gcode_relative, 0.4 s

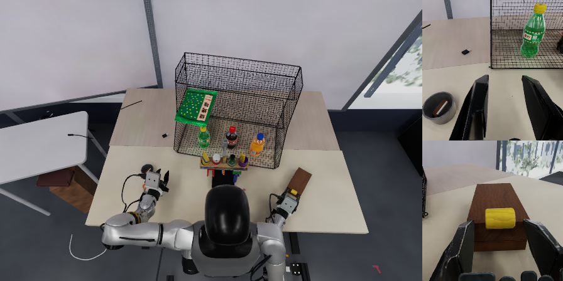R 221 -314 47, 81 -59 -8, -59 -81 -1, 47. L 270 240 160, 95 -20 -24, -21 -98 -1, 30. Camera -150 38 1027, 55 1 -83, 0 -100 -1

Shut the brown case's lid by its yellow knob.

T1 G91 G1 X-0.1 Y0.2 Z-0.7 A0.0 B0.0 C0.0 S47.5
T2 G91 G1 X0.0 Y0.0 Z0.0 A0.0 B0.0 C0.0 S30.5
